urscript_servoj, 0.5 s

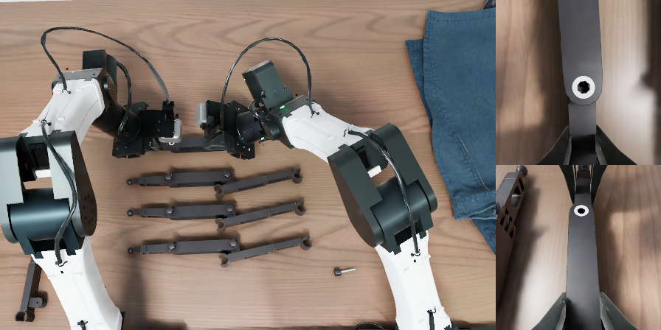R joints 30 134 88 -12 -46 -48, 397 108 30, -2 81 -59, 100 2 0, 19. L joints 3 125 86 -53 21 96, 396 219 21, -1 -36 -93, -100 2 0, 13. Camera 30 19 907, 34 1 -94, -2 -100 -2
servoj([0.5208, 2.3373, 1.5373, -0.2021, -0.8067, -0.8388]) # right
rq_move(201) # right
servoj([0.0510, 2.1889, 1.5088, -0.9281, 0.3670, 1.6734]) # left
rq_move(217) # left

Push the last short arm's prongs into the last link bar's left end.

servoj([0.5268, 2.3401, 1.5429, -0.2044, -0.7961, -0.8394]) # right
rq_move(223) # right
servoj([0.0563, 2.1680, 1.4852, -0.9077, 0.3414, 1.6656]) # left
rq_move(255) # left
